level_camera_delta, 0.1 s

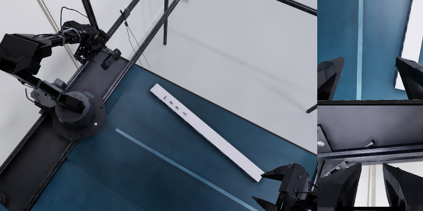R -278 889 594, -21 95 21, -62 4 -79, 23. L 288 730 50, -55 78 31, 49 0 87, 62. Camera 950, 0 93 38, 100 0 0

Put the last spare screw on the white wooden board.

R499505502500500500500 L500500500500500500501
